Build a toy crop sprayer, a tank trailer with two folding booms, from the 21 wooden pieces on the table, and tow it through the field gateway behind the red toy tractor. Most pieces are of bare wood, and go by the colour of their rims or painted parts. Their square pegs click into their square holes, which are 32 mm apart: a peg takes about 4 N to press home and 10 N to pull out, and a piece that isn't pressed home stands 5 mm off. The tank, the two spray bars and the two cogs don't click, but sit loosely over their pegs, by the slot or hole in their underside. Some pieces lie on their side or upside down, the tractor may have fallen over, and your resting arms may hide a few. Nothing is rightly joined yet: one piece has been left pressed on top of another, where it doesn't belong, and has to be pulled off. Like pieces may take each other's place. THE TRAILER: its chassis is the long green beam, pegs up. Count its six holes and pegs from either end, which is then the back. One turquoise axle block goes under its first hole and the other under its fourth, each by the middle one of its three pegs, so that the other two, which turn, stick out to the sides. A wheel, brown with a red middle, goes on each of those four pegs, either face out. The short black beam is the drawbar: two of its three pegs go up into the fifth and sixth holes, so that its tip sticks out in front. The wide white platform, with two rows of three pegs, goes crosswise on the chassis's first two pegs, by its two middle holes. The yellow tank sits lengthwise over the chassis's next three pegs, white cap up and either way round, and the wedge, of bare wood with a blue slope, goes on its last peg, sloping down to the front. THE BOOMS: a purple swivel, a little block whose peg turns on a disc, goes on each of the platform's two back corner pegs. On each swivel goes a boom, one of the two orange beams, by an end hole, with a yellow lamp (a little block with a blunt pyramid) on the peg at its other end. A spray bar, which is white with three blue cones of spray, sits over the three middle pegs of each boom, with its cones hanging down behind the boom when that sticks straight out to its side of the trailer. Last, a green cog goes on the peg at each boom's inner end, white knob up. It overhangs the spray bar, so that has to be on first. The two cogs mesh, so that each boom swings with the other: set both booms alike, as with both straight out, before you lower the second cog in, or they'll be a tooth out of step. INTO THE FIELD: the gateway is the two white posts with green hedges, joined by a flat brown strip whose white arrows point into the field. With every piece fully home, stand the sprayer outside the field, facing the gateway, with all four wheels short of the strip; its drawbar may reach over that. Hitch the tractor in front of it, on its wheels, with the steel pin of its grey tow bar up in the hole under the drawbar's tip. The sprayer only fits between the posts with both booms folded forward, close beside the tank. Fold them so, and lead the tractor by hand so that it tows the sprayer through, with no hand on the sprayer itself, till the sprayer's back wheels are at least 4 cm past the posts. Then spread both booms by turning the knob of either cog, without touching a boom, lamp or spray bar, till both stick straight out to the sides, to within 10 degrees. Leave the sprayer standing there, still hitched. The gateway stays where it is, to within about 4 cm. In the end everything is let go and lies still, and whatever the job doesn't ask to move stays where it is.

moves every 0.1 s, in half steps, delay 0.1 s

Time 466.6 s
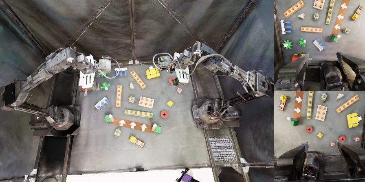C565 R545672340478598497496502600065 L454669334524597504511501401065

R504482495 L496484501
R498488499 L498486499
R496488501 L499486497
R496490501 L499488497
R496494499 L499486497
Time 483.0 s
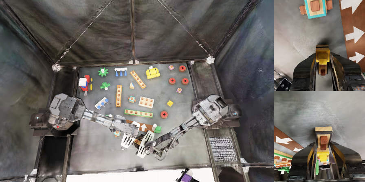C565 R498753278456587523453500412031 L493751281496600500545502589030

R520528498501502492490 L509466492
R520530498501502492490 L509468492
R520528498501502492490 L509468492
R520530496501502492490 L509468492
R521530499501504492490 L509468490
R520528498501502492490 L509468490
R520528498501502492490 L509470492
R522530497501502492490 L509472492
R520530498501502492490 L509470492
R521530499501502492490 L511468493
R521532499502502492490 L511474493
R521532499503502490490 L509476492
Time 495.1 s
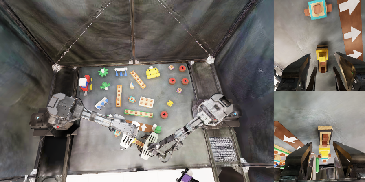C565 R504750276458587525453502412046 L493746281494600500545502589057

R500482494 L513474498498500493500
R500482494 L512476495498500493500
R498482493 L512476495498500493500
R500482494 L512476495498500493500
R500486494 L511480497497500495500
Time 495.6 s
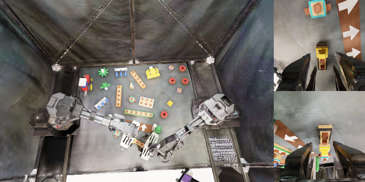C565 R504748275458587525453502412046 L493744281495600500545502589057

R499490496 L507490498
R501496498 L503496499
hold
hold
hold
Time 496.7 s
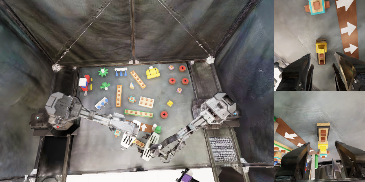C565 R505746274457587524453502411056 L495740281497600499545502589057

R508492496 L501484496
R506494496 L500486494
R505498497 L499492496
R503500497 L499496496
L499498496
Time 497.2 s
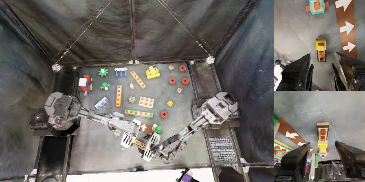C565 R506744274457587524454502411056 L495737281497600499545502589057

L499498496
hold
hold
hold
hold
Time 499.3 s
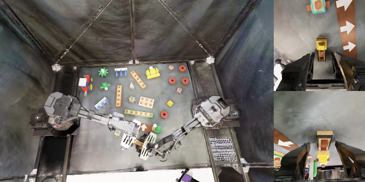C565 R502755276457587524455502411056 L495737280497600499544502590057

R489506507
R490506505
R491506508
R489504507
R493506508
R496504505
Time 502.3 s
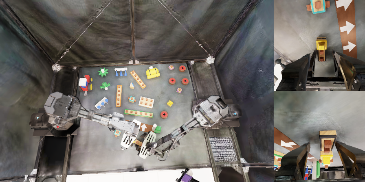C565 R503754278459588526452503413056 L495737280497600499544502590057

R526432466498492506500
R516452471498494506500
R507468477497494503500
R502476480497494503500
R502474482498494506500
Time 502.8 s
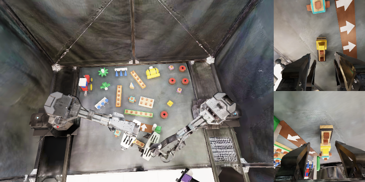C565 R506747275459588526452503412056 L495737280497600499544502590057

R499476483498496506500
R500476479498494506500
R501480485
R499488489
R499492496
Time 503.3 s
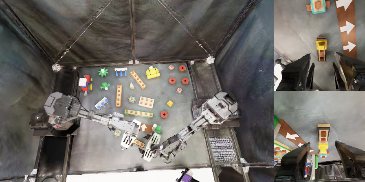C565 R507745274457587524454502411056 L495737280497600499544502590057

hold
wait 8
R500500500499502497500 L498502499
hold
hold
R496498501
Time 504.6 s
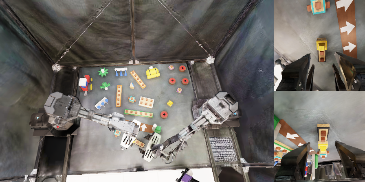C565 R507745273457587524454502411056 L494737280497600499544502590057

hold
R496498501
hold
hold
R499504504
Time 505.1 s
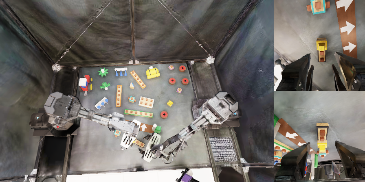C565 R506744273457587524454501411056 L495737280497600499544502590057

R499504502
R499504502
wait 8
R495512503
R487524506
R477544513
R469560519
R472552516
R477540512
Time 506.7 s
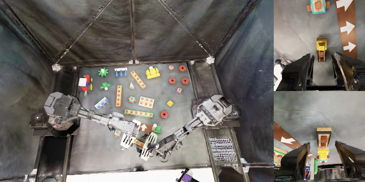C565 R503753275458587524454502411056 L495737280497600499544502590057

R488520505
R495508503
R499504502
R502506501
R501504503
R504504501
R501504503
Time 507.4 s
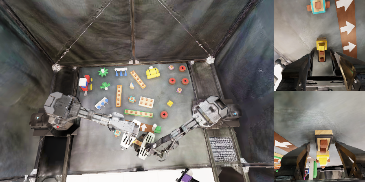C565 R500756276457587523454501411056 L495737280497600499544502590057

R504504501
R504506501
R504504501
hold
R504504501
R504504501
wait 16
R507488498
R514474490
R526452485
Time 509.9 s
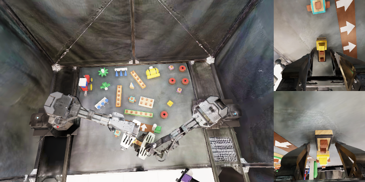C565 R500756276457587524453501412056 L495737280497600499544502590057

R530432478
R523426474498496506500
R517430474498494506500
R506450481498496506500
R500464487496496505500
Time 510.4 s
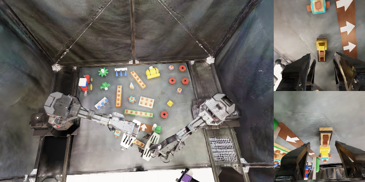C565 R506748275459588525453504412056 L495737280497600499544502590057

R497472489496496505500
R495474490496498505500
R493474489498498506500
R493474489498498506500
R494476487496498505500
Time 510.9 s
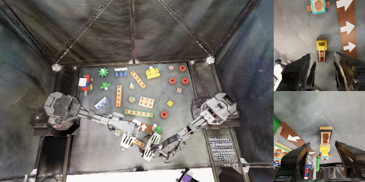C565 R507747275459588525453503412056 L495737280497600499544502590057

R495482490
R494488494
R496494494
R497496497
hold
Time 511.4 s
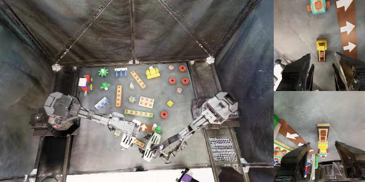C565 R507744273457587524454501411056 L495737280497600499544502590057

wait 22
R494514504
R489528509
R477550513
R470570522
R470564522
R477552520
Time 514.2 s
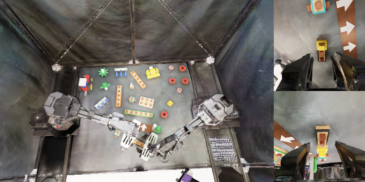C565 R502751275457587523455500411056 L495737280497600499544502590057

R488532511
R496520505
R499512504
R501512503
R501510503
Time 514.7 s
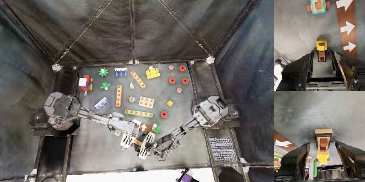C565 R500755276456587523455500411056 L495737280497600499544502590057

R501510503
R499506504
R501506504
R503504503
R501504503
R501504503
hold
R501504503
R501504504
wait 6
R502504501
hold
R509492499
R515478492
R526456485
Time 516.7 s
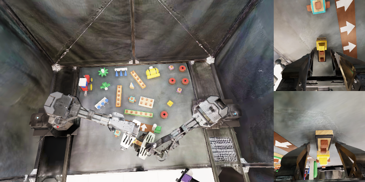C565 R500756276457587523454501411056 L495737280497600499544502590057

R535432478
R532428473499494502500
R530438472499492504500
R521458480499494502500
R513474485
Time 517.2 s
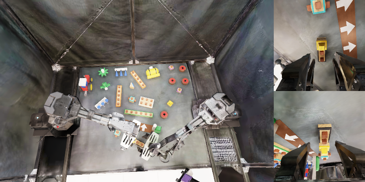C565 R505747275458588524452502412056 L495737280497600499544502590057

R511482487
R507482485499494504500
R507482485499494504500
R507482485499494504500
R504488489
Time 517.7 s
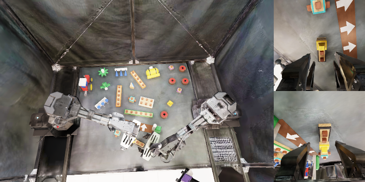C565 R506746274458588524453501412056 L495737280497600499544502590057

R502492492
hold
hold
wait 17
R492512504
R484524510501502498500
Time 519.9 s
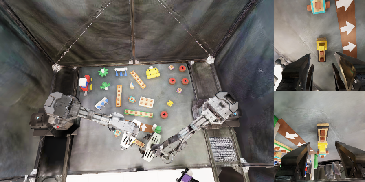C565 R506744273457587523454501411056 L495737280497600499544502590057

R474548517
R465566522
R463558524
R469546519
R480528510
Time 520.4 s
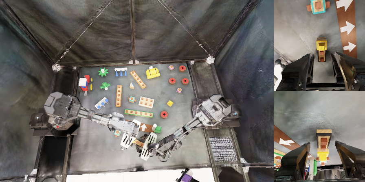C565 R502754275457587523455502411056 L495737280497600499544502590057

R489516507
R491508508
R492506506
R491506508
R492506506
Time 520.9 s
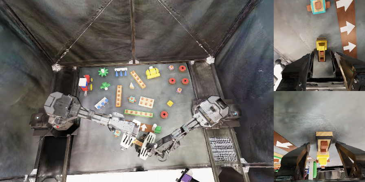C565 R501756276457587523455501411056 L495737280497600499544502590057

R496506507
R496504505
R498504506
R501504504
R501504503
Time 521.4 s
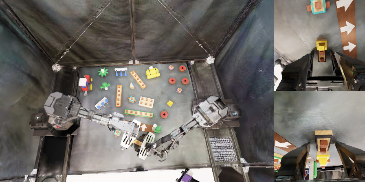C565 R500756276457587523454501411056 L495737280497600499544502590057

R501504503
R501504503
R502504501
R501504503
hold
R501502503
hold
hold
R502504501
hold
hold
hold
hold
R501504503
R503502503
R503502503
R503502503
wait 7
R501504503
hold
hold
hold
hold
R508490496
R515476492
R527456488
R533430475
R529424469498496506500
R525434468498494506500
R516456476499494504500
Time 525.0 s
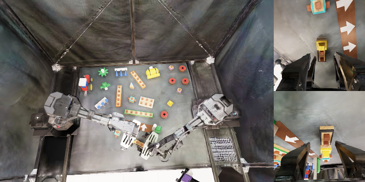C565 R505749276459588525452503412056 L495737280497600499544502590057

R508468482499494504500
R506478483499494504500
R504478482499494504500
R504478482499494504500
R502478482498494506500
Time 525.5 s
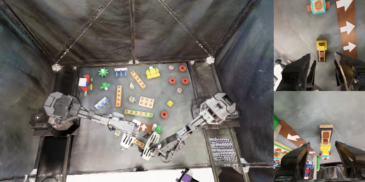C565 R506747275459588525452503412056 L495737280497600499544502590057

R502484486
R501488492
R499494497
hold
hold
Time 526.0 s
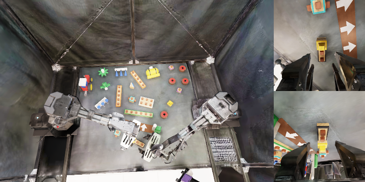C565 R506744273457587524454502411056 L495737280497600499544502590057

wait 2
R492512504498502499500
R483518507
R474540517
R467560523
R467554523
R472542516
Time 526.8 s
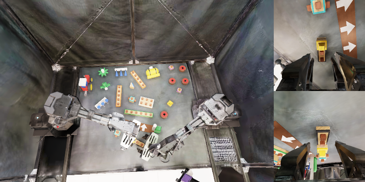C565 R503751275457587523455501411056 L495737280497600499544502590057

R480524510
R486514506
R488506505
R490502505
R494506506
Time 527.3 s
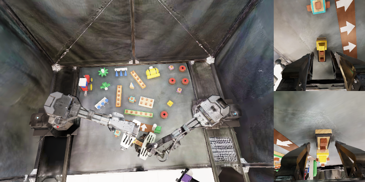C565 R501754276457587523455501411056 L495737280497600499544502590057

R495500503
hold
hold
hold
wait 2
R502500501500500500460
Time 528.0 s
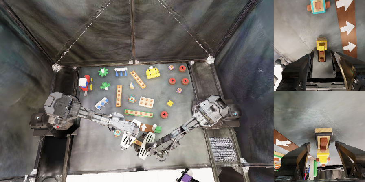C565 R500755276457587523454501411056 L495737280497600499544502590057

R500500500500500500460
R502502501500500500460
R502500501500500500469
R500500500500500500469
R500500500500500500469
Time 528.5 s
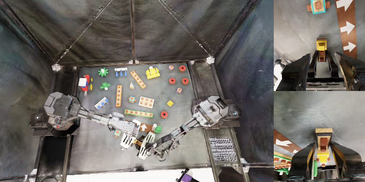C565 R500755276457587523454501411031 L495737280497600499544502590057

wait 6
R509492497
R519486494
R539480483
R557476472
R571480462 L512498495
R578486460 L522498490501500498500
R582490461 L538502485
